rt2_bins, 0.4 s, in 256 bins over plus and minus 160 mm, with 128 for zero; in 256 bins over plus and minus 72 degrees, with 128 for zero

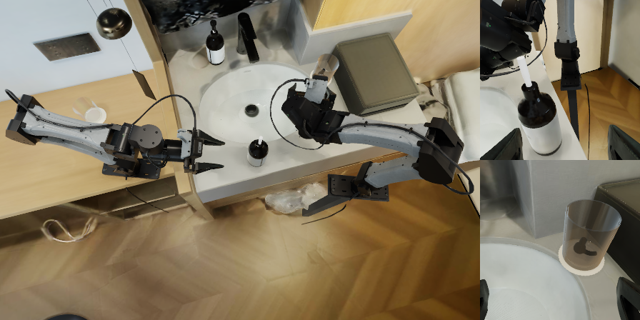R 265 -182 197, 94 -10 -33, -8 -99 7, 95. L -5 77 271, 6 -98 -17, -100 -5 -8, 60. Camera -237 13 980, 30 1 -95, 8 -100 2

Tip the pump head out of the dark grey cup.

0 148 113 122 131 127 115 5 128 128 128 128 128 128 99
